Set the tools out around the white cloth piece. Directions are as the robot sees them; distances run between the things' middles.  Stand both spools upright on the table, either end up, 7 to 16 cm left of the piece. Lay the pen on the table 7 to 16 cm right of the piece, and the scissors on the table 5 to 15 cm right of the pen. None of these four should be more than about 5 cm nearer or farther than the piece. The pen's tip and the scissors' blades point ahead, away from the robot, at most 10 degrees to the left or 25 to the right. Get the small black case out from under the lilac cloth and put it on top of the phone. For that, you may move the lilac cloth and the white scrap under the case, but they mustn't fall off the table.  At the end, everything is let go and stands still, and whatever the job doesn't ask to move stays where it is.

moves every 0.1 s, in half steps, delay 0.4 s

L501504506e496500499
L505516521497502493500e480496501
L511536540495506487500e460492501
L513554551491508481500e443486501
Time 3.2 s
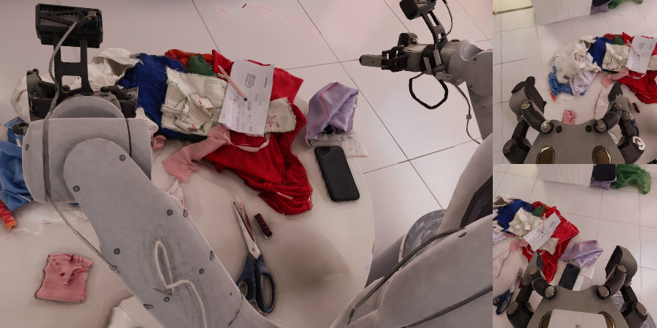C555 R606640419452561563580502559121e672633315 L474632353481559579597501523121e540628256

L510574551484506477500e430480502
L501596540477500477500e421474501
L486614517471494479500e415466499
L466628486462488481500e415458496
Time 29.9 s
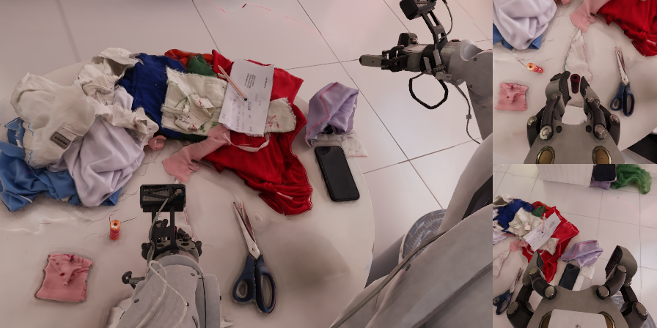C555 R606640419452561563580502559121e672633315 L514688325502570572599487510017e497587226

L447510475518504505490
L457520485521506508490
L461526492531510507490
L468528490518504505490
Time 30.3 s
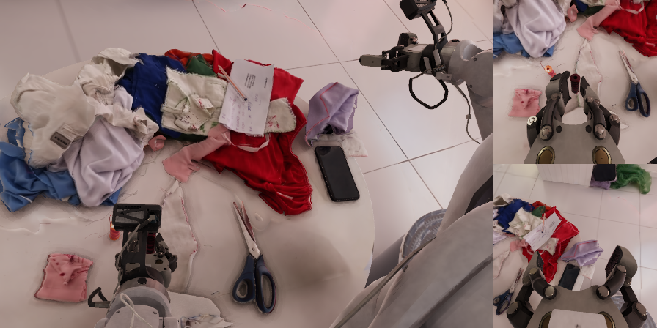C555 R606640419452561563580502559121e672633315 L504688321503557582599490504017e497586225

L483530500512502504490
L495528511517504504490
L494534508515502503490
L494528508512502504490
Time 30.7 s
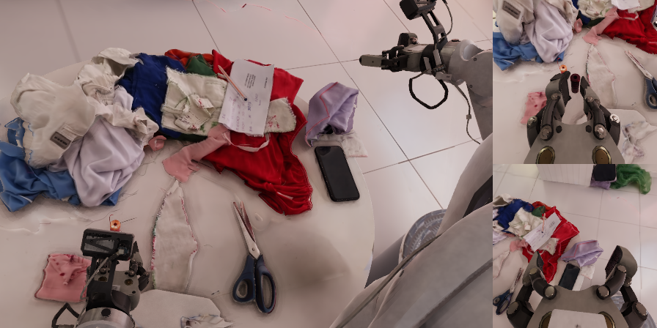C555 R606640419452561563580502559121e672633315 L495692318505542591600494497016e502595227

L497516505506502502490
L499514504504500501490
L500512503
L503516502502502501490
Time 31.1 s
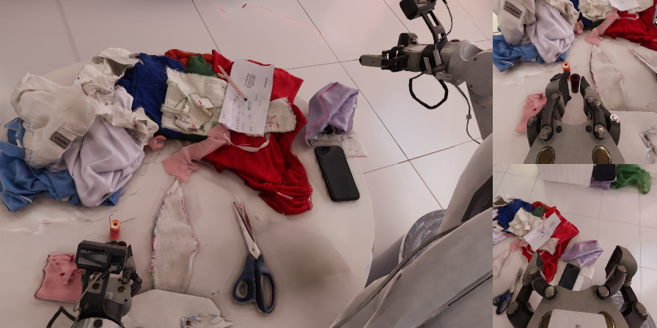C555 R606640419452561563580502559121e672633315 L494697319507532595600497494016e506604232

L500514503
L498512503503500500490
L500510503e515516510
L502512501
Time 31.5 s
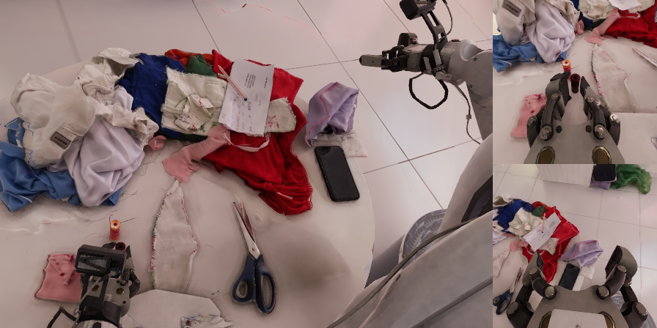C555 R606640419452561563580502559121e672633315 L494699320507529595600498493016e509609235

L497506500
hold
L499498502500500500523
L500498500500500500523
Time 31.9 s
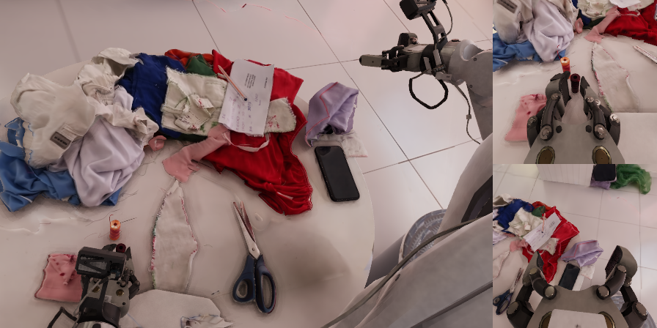C555 R606640419452561563580502559121e672633315 L494702320507528596600498493016e511611238

L500498500500500500518
L498500499500500500505
hold
hold
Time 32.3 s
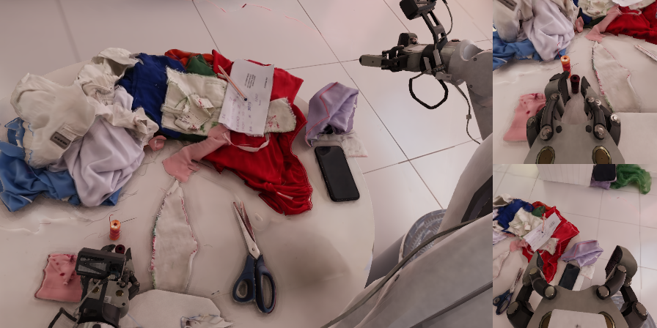C555 R606640419452561563580502559121e672633315 L494702320507528596600498493033e511612238

hold
hold
hold
hold
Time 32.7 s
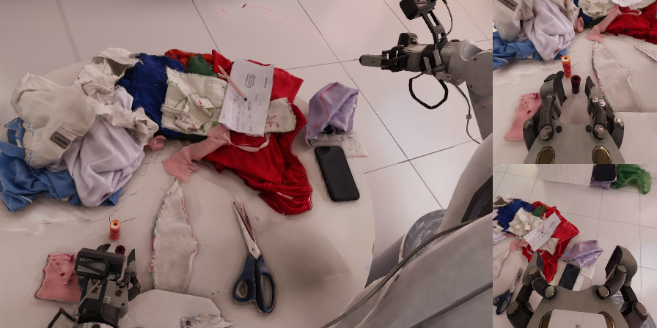C555 R606640419452561563580502559121e672633315 L494702320507529596600498493036e511611237

hold
L500492490
L499482480
L505466469493498500500
L512452465488498499500
L533444477478498497500
L547448489466496496500
L566452507465496495500
L571464510465496495500
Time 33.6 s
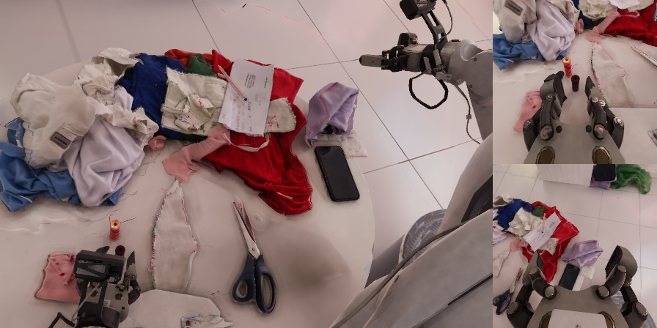C555 R606640419452561563580502559121e672633315 L494695316506532595600498494036e507602230

L576478517466494493500
L577488520467494494500
L556494517480498493500
L554498521479498495500
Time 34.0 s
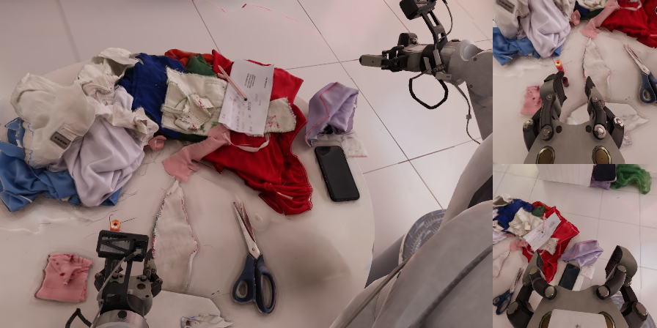C555 R606640419452561563580502559121e672633315 L504688316503555583600496500036e499587223

L561508518471494497500
L558496521482496495500
L554498521479496495500
L561506518471494497500
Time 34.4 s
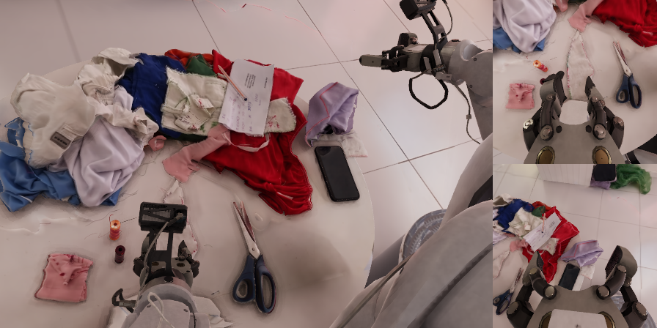C555 R606640419452561563580502559121e672633315 L515688319501571570600494505036e497584224

L556496525482498495500
L554498523481498496500
L559506520470494498500
L559500524482496495500
